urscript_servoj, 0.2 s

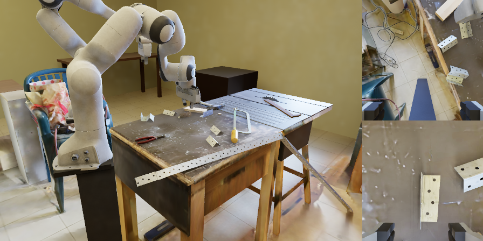R joints 5 44 31 -104 -34 139 -94, 537 78 73, 2 0 -100, -25 97 -1, 54. L joints 0 -37 1 -158 0 119 45, 330 282 309, -3 -1 -100, 1 -100 1, 78. Camera 42 -1251 521, 30 88 -36, 95 -32 0
servoj([0.0952, 0.7641, 0.5327, -1.8091, -0.5942, 2.4283, -1.6479]) # right
rq_move(77) # right
servoj([-0.0009, -0.6515, 0.0142, -2.7567, -0.0031, 2.0821, 0.7883]) # left
rq_move(0) # left

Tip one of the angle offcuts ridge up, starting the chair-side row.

servoj([0.0783, 0.7741, 0.5494, -1.7919, -0.5608, 2.3950, -1.6674]) # right
rq_move(72) # right
